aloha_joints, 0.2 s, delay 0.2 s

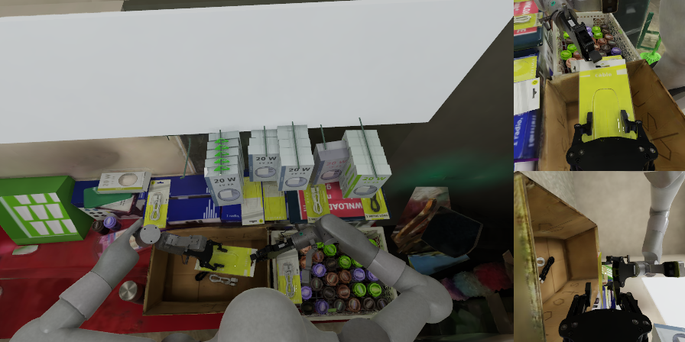R joints 50 54 -66 -106 -20 -57 12, 277 22 262, -28 94 -18, 4 20 98, 35. L joints 49 109 -34 -111 -64 -7 -63, 286 144 253, -17 -81 -56, -98 20 1, 45. Camera 71 11 1237, 49 -1 -87, -5 -100 -2
[0.859, 1.900, -0.588, -1.936, -1.125, -0.115, -1.099, 0.64, 0.869, 0.947, -1.160, -1.854, -0.346, -0.999, 0.205, 0.50]

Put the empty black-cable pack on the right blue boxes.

[0.879, 1.933, -0.596, -1.921, -1.130, -0.147, -1.115, 0.54, 0.888, 0.920, -1.180, -1.812, -0.324, -1.059, 0.218, 0.50]
